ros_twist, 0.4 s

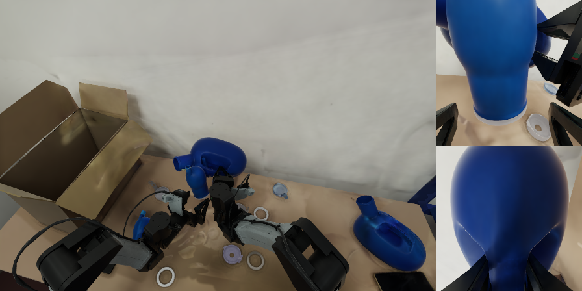R 460 -59 190, 99 4 -16, -17 17 -97, 30. L 386 27 141, 84 -54 -8, -50 -82 28, 87. Camera -42 -52 864, 69 0 -73, 0 -100 0

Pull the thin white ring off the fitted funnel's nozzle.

right_twist: {linear: {x: 0.000, y: 0.000, z: 0.000}, angular: {x: 0.00, y: 0.00, z: 0.00}}
right_gripper: {position: 0.000}
left_twist: {linear: {x: 0.034, y: -0.023, z: -0.002}, angular: {x: 0.00, y: 0.00, z: 0.01}}
left_gripper: {position: 0.066}
